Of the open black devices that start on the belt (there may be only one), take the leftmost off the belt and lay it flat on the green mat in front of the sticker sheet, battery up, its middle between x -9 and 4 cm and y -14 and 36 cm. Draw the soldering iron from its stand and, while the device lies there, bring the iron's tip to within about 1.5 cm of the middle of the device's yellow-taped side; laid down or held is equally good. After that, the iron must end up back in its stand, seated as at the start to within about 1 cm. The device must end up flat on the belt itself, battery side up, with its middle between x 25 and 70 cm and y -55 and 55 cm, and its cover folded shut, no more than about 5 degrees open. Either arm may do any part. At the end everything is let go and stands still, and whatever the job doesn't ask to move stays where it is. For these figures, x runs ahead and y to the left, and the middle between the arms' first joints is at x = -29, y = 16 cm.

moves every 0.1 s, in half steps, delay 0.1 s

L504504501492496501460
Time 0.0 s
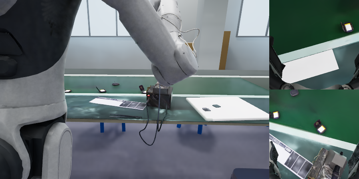C516 R516508496481560578598503521121e529519385 L348529507529554579594498467121e353528391

L508510501483492503460
L519512505477490504467
L525516506471488505487e478492537
L529520507469486505500e469490542
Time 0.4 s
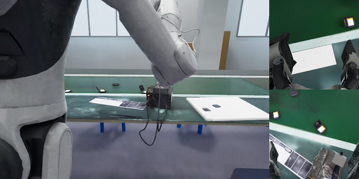C516 R516508496481560578598503521121e529519385 L350532507522566572597496475079e353528395

L528526504468486507500
L531530507468484507500
L535530510469482505500e362442549
L530542505470480509500e359426558
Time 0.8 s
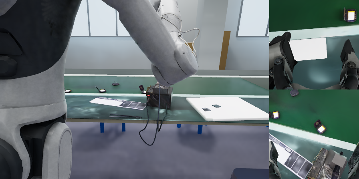C516 R516508496481560578598503521121e529519385 L356537508512581557599493490077e345524404

L528550504472480512500
L538556506476478508500
L539558510481476507500e489460565
L529544507487484506500e499472546
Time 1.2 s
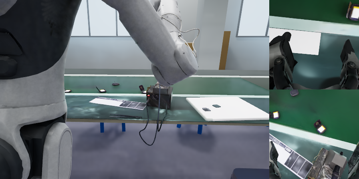C516 R516508496481560578598503521121e529519385 L363547509499591542600496509077e328513415

L527542508497484506500
L533550509501478504500
L540556502499480504500
L526536502500488502500
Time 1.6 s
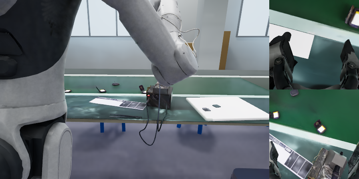C516 R516508496481560578598503521121e529519385 L368557511490592539597500524077e332512421

L520530503504492501500
L515528505506490503500
L518532499504490503500
L516524501504492501500
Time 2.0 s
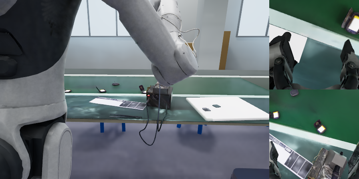C516 R516508496481560578598503521121e529519385 L372563512486590541595501532077e337515421

L512520500502494500500e535522483
L508516499502496500500e537524482
L511516496502496498500
L506516499502496500500
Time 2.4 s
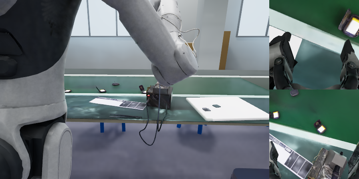C516 R516508496481560578598503521121e529519385 L375566513484589543594500535077e343518419

L506514499502496500500
L506514501502496500500e541520482
L504510499e537518484
L505508495
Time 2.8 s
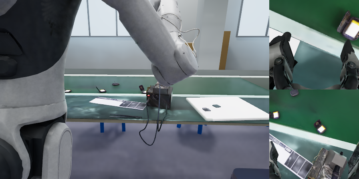C516 R516508496481560578598503521121e529519385 L376568513482588544593500537077e347521417

hold
hold
hold
L491524494
L483548491
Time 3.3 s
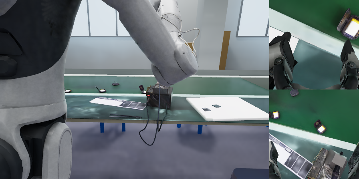C516 R516508496481560578598503521121e529519385 L376569513483588544593500538077e350522416

L484554499e532516479
L490542515e544510493
L492522523
L490508525
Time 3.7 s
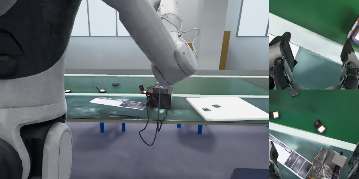C516 R516508496481560578598503521121e529519385 L373578514482588544593500537077e354524414

L493498531
L495498532e525494522
L497498532e529494521
L501500531
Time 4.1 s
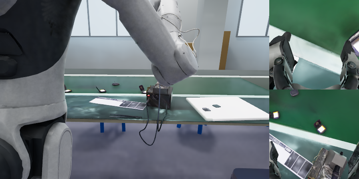C516 R516508496481560578598503521121e529519385 L371578520482588543593500537077e357522418

L505500531
L509498532
L516496525
L521494518
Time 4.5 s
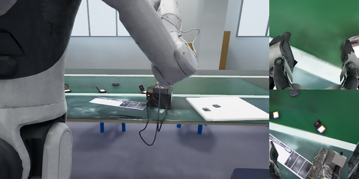C516 R516508496481560578598503521121e529519385 L373578526482588543593500538077e361520422

L541490495
L556486479e537508484
L557488475e538510480
L548494494
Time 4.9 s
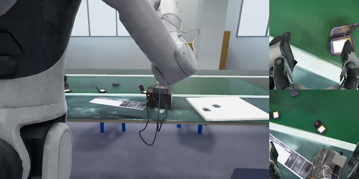C516 R516508496481560578598503521121e529519385 L380576524482588543593500538077e366520423

L537498510
L534498516
L528498513
L522498512e529490509
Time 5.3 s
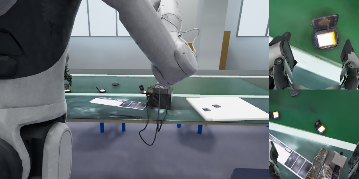C516 R516508496481560578598503521121e529519385 L388576525483589543593500538077e371519424

L519498509e528492504
L515500506
L511500506
L511500508
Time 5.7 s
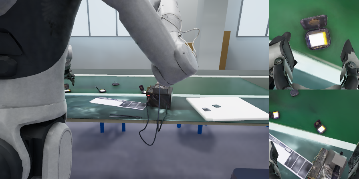C516 R516508496481560578598503521121e529519385 L391576527483588543593500538077e375517425

L513500506
L511498506
L506498503
hold
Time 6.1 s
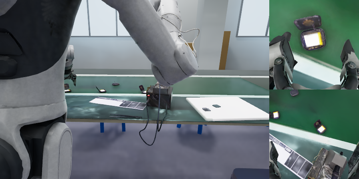C516 R516508496481560578598503521121e529519385 L393576528482588543593500538077e377516426

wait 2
L496512499
L492520499
L490524496
L492520497
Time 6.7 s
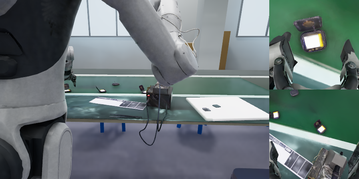C516 R516508496481560578598503521121e529519385 L393578528483588544593500538077e377517426

L492516497
L494516497
L494516499
L494516499
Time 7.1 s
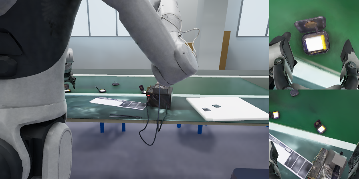C516 R516508496481560578598503521121e529519385 L391581528482588544593500538077e377517426

L494512499
L496506497
hold
hold
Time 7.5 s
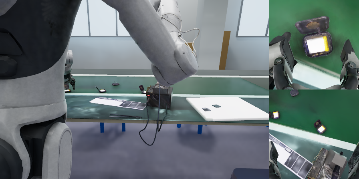C516 R516508496481560578598503521121e529519385 L391583527482588543593500538077e377517426

hold
hold
L500500500500502500460
L500500500500502500460
L500500500500500500460
